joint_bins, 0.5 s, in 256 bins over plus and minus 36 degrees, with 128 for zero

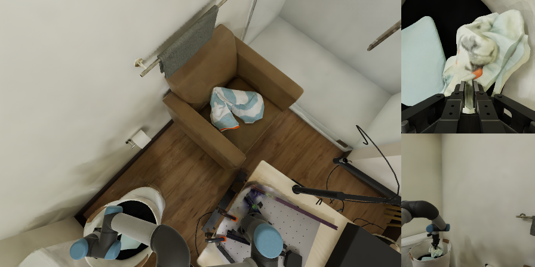R joints -152 -27 60 -123 -90 -76, 649 500 -80, 0 0 -100, 97 25 0, 10. Camera 389 -60 1102, 13 -18 -98, -82 -57 0

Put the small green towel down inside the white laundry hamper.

128 127 128 129 128 128 1
